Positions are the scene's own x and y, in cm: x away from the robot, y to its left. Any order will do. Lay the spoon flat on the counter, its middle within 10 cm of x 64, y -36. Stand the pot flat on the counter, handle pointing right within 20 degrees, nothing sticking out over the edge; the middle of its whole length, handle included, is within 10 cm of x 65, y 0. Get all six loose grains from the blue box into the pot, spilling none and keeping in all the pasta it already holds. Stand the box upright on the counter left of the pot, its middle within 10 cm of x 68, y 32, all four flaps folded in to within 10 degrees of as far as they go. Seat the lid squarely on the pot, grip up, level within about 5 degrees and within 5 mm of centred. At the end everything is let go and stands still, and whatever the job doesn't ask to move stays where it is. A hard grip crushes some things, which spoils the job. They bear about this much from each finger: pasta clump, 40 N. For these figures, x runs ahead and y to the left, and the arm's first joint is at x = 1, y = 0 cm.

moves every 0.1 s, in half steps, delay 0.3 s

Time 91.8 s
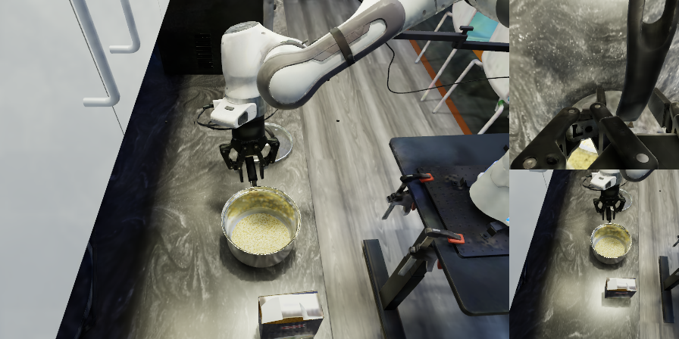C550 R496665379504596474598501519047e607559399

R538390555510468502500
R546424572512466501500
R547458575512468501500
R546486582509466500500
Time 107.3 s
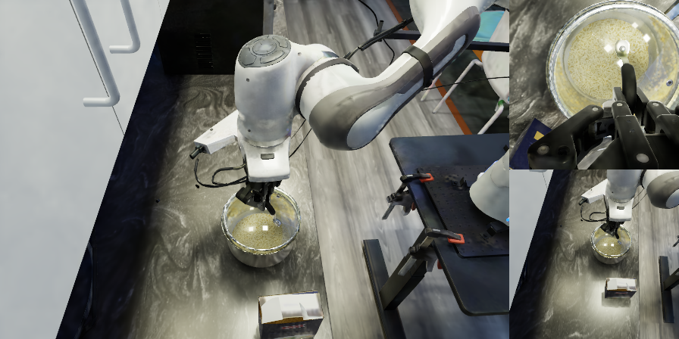C550 R503649348500600499565501576014e612552390

R493522499
R492520497
R492520497
R494520496
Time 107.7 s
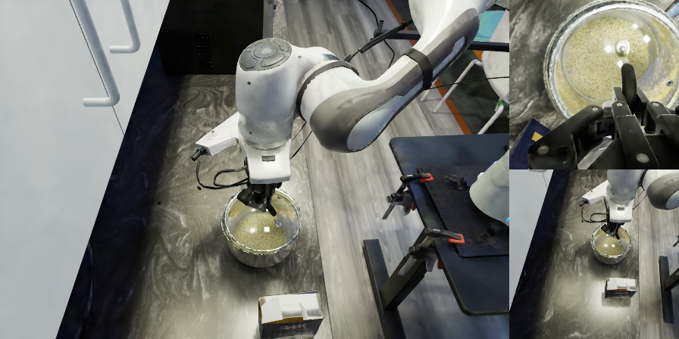C550 R504650348500600499565501576014e612552390

R494520496
R494520496
R495520498
R497518497
R497516499
R499514498
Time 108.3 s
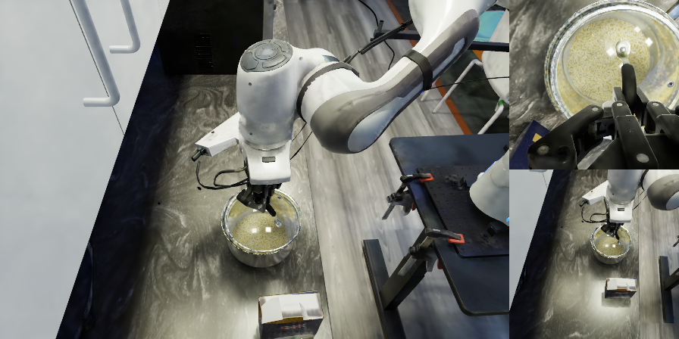C550 R503650348499600499565501576014e612552390

R499514498
R500492500
R502470499
R502450499
R502428499
R503430501
R504436500
R506448499
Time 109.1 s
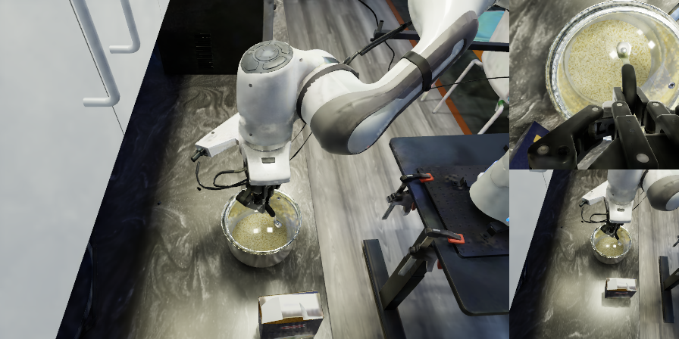C550 R503650348498600499565501576014e612552390

R508458499
R507460497498500495490
R505466498
R504474498
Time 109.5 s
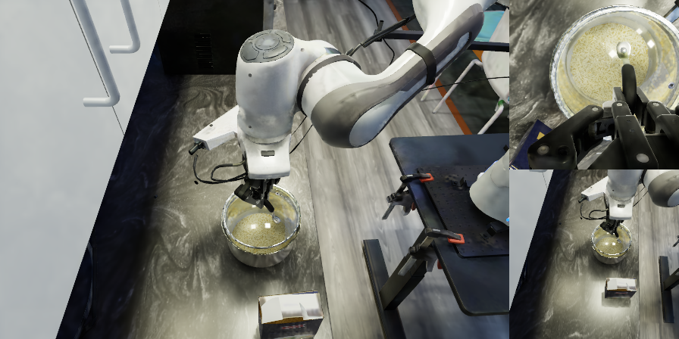C550 R502646349498600500565501576014e613552390

R502488499
hold
R501506502
R501506502
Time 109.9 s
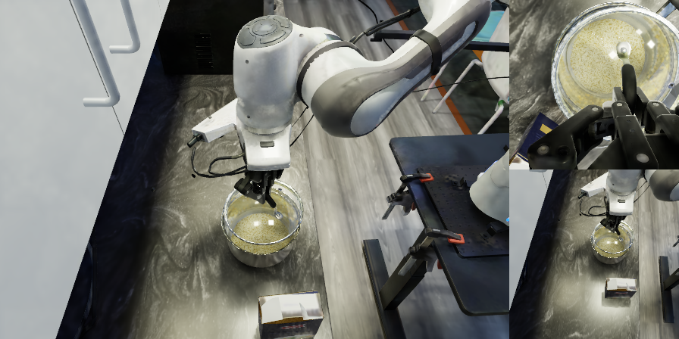C550 R503641348500600499566501575014e613551389

R500506500
R500506500
R500506500
R500506500
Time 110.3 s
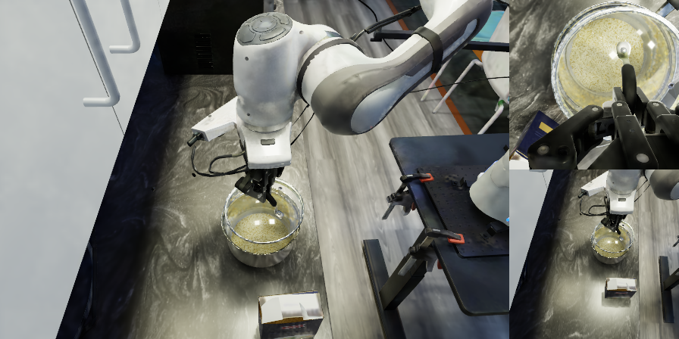C550 R503641348500600499565501576014e614551389

R500506500
R500504500
hold
hold
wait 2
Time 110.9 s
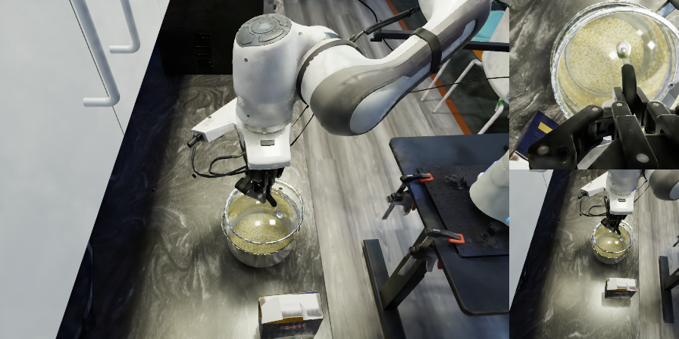C550 R503641348500600499565501576014e613551389

R495508498499500507490
R490516498499500513490
R491516500499500513490
R497516503500500511490
R503512507503500507490
R503510507502500505490
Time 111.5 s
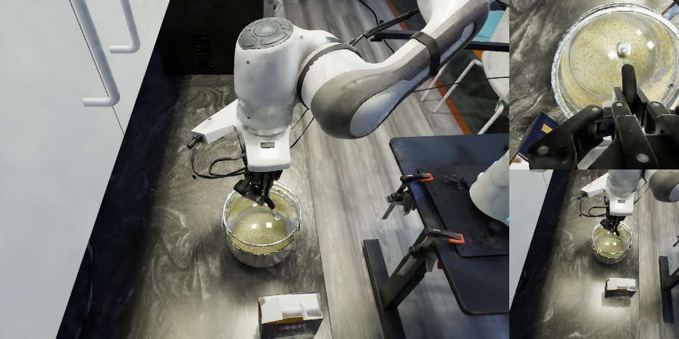C550 R502643347498600498565503576014e613551390

R503504507504500505490
R501504508504500505490
R499506507504500505490
R499504507504500505490
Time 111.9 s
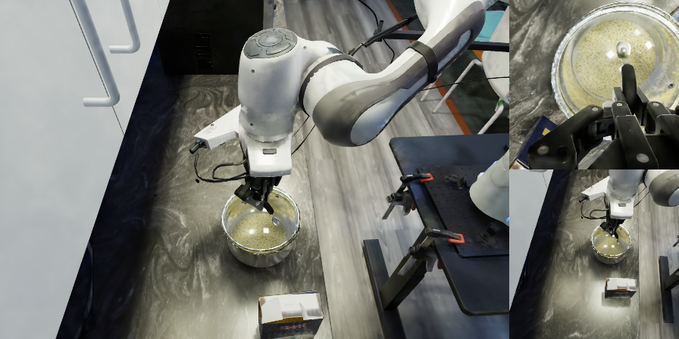C550 R502647347496600496565505576014e613551390

R497502508504500505490
R497498508504500505490
R495498509504500505490
R495496509504500505490
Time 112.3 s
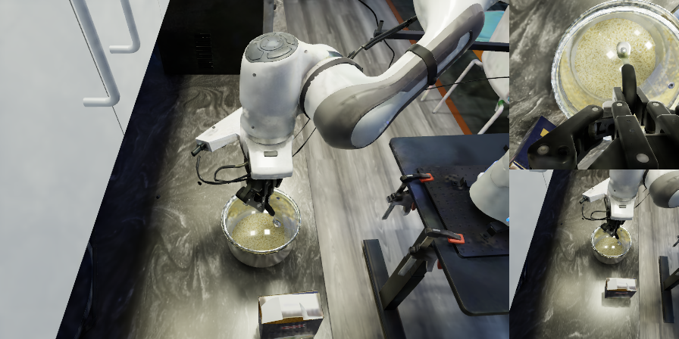C550 R502648347496600496564505576014e613551390

R496496506504500505490
R496496506504500505490
R500496504
R502496504
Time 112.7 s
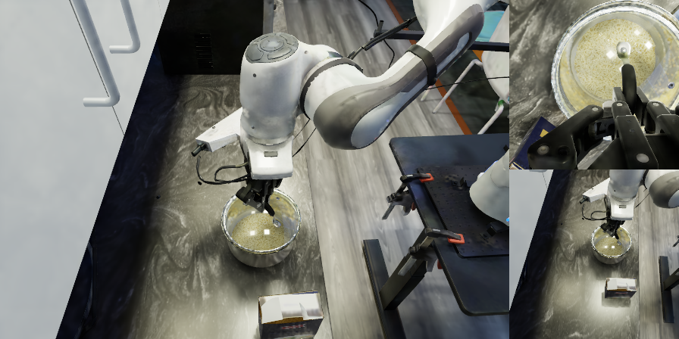C550 R502648347496600496564505576014e613551390

R503496503
hold
hold
hold
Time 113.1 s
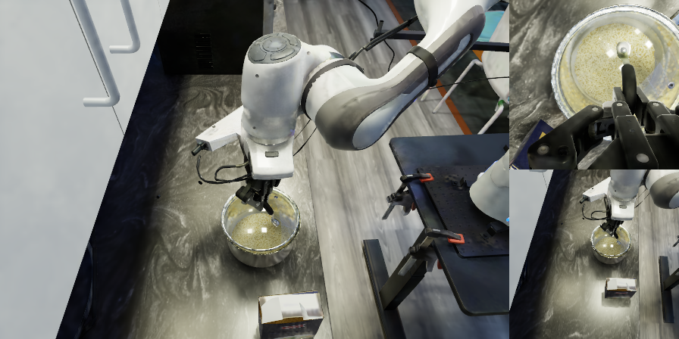C550 R502648348494600498564505577014e614551390

hold
hold
hold
hold
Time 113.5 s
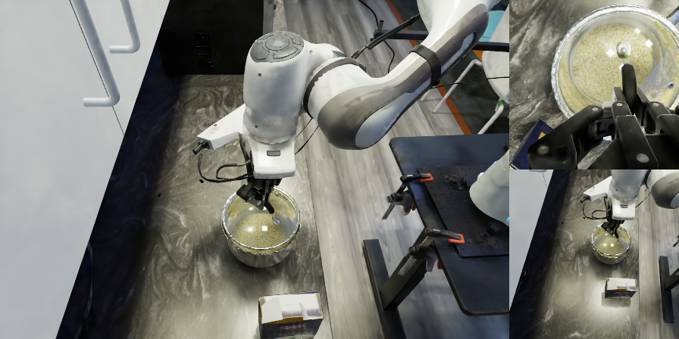C550 R502647348494600498564505577014e615550390

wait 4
R498504496
R497506497
R497508497
R497510499
R497512499
R497514499
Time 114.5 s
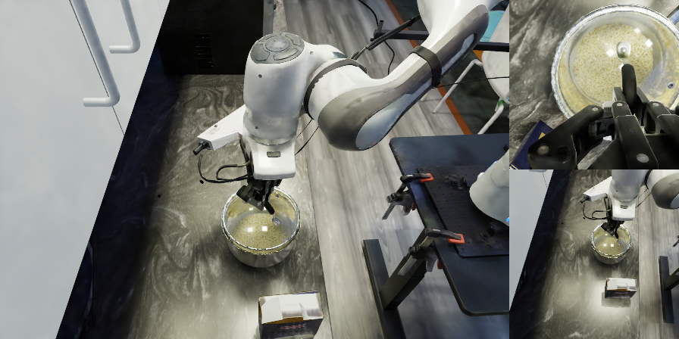C550 R502648348494600498564505576014e615550390

R497514497
R498516496
R496516495
R496518495
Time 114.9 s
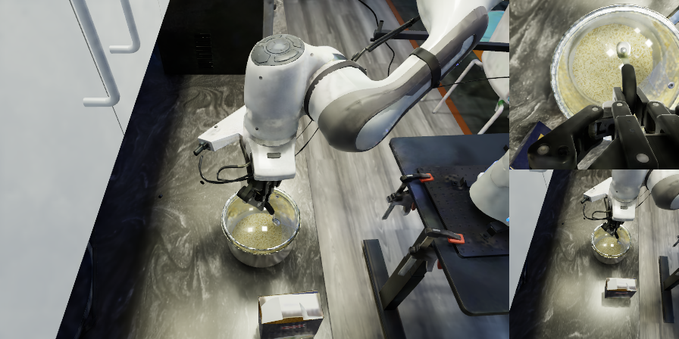C550 R502648348494600499564505576014e614550390

R496520495
R496522495
R496520495
R496516495
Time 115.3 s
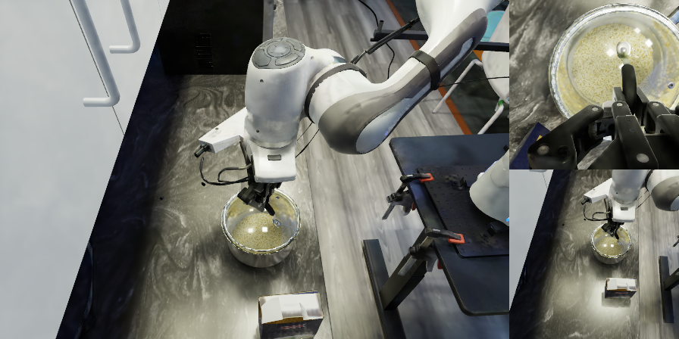C550 R502650348494600499564505576014e614550390

R494510496
R494508496
R494506496
R495504498
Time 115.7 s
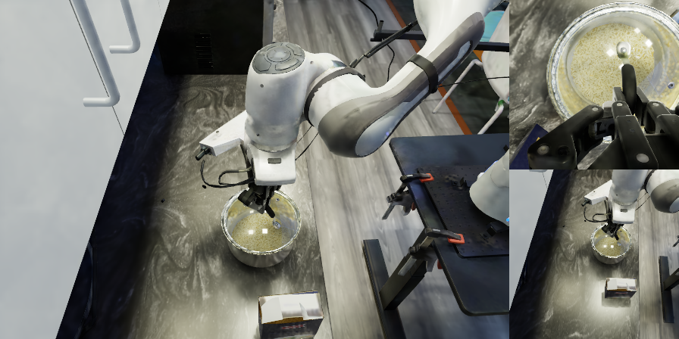C550 R503651348494600499564505576014e614551390

R495504498
R495504498
R497504497
R497504497
R497504499
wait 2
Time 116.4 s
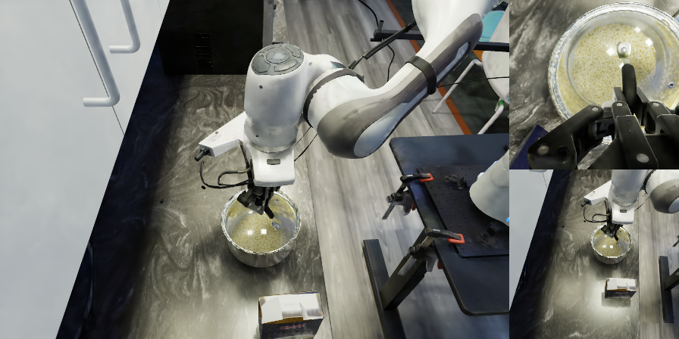C550 R502652348494600498564505576014e613551390

hold
hold
R502502499500500500524
R502502499500500500524
R502502499500500500524
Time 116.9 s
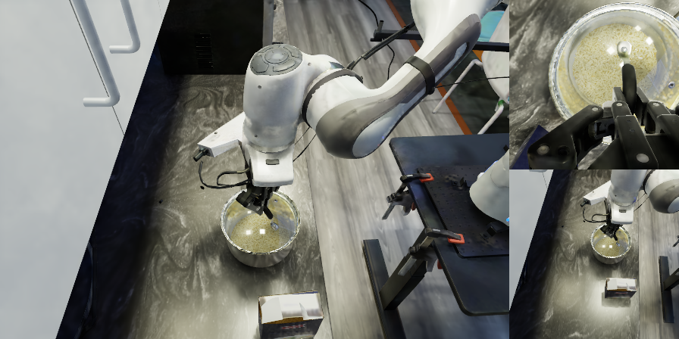C550 R502652348494600498565505576014e613551390

R502500499500500500516
R502466499500500500507
R502434499
R520406504502500499515
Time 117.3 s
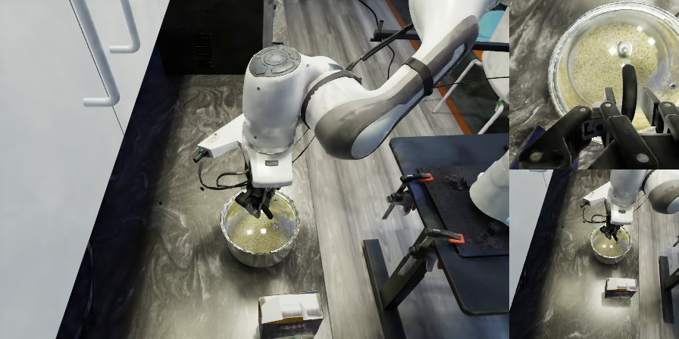C550 R502653348494600498565505576035e613552390

R543388511501500497515
R577388520501500497529
R602396526500498496521
R593430526500498496516
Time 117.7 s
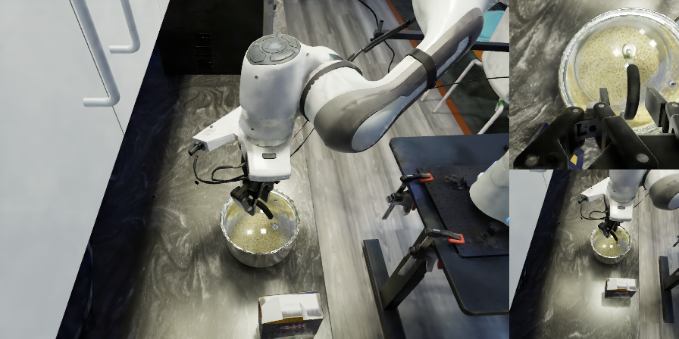C550 R500646347493600498565506576045e614550390

R575464525503498497511
R557490518
R543504513502496495500
R535506510
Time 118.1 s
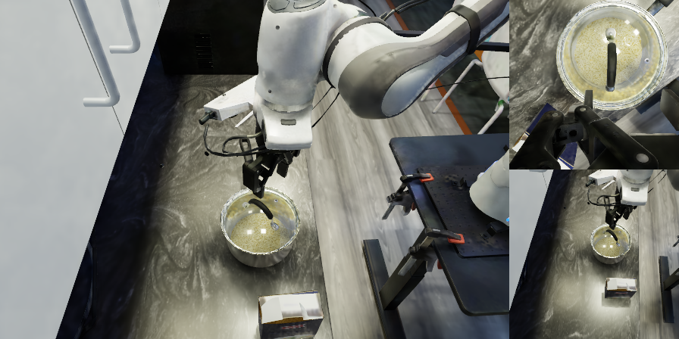C550 R507631348492600498565507575069e623544389

R529502511
R524496509
R518492505
R512492501
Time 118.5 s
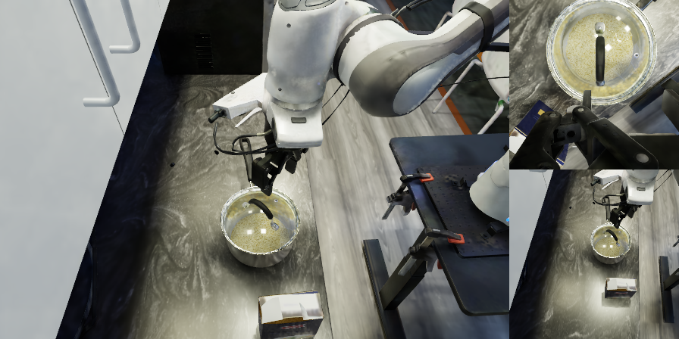C550 R510632350493600499565505576070e626542389

R506496499
hold
hold
R496502500
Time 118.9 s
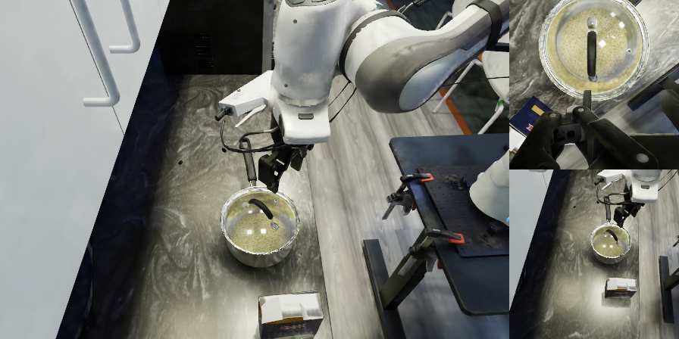C550 R513631351494600499564505576070e628541388

R496502500
R495502498
R495502498
R495502498
R495502498
R495502498
R495502498
R495502498
R495500498
R495498498
R495498498
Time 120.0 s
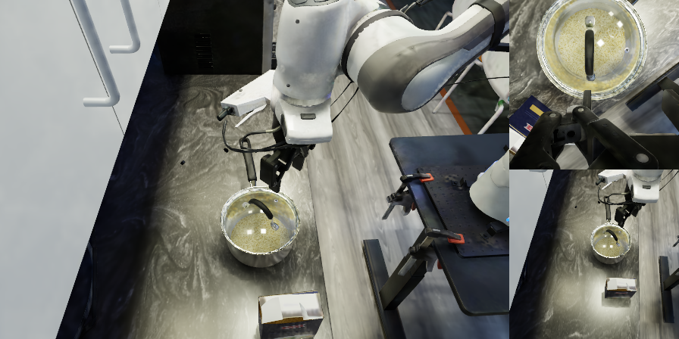C550 R513631351494600499564504576070e629540388

R497498497
R497498497
hold
hold
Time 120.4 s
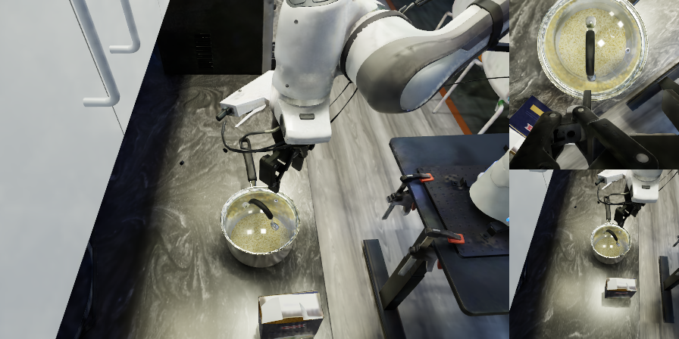C550 R513631351494600499564505576070e629540388

hold
hold
hold
hold
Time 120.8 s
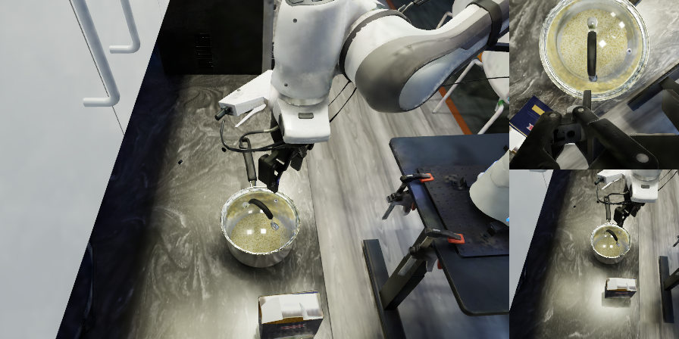C550 R513631351494600498564505576070e628541389

hold
hold
hold
hold
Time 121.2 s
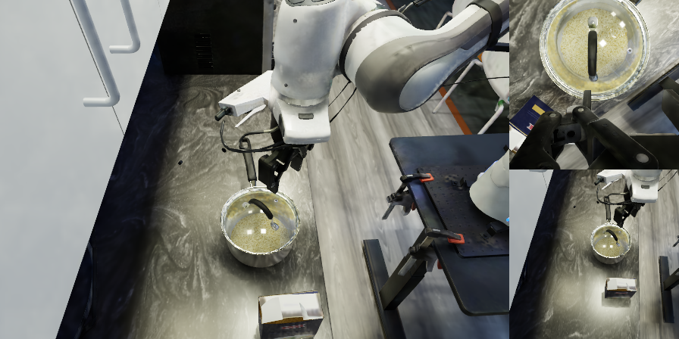C550 R513631350494600498564505576070e628541389

hold
hold
hold
hold
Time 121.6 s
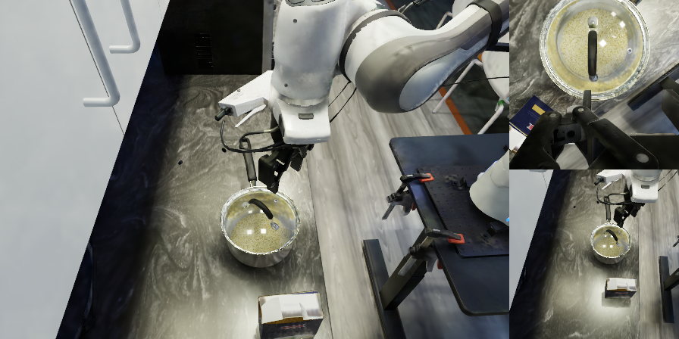C550 R513631350494600498564505576070e628541389

hold
hold
